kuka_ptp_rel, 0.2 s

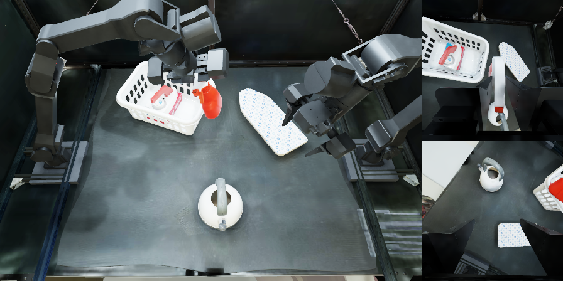R joints 12 72 71 -64 0 -21, -56 -194 220, -8 41 -91, 85 50 15, 86. L joints 3 114 128 -82 -20 -76, 85 39 270, 35 -32 -88, -16 -95 28, 19. Camera -420 12 777, 54 0 -84, -1 -100 0

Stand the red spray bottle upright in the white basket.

L: PTP_REL {A1 1.96, A2 0.16, A3 -0.34, A4 -0.50, A5 0.33, A6 1.18}
L: GRIP(7.3)
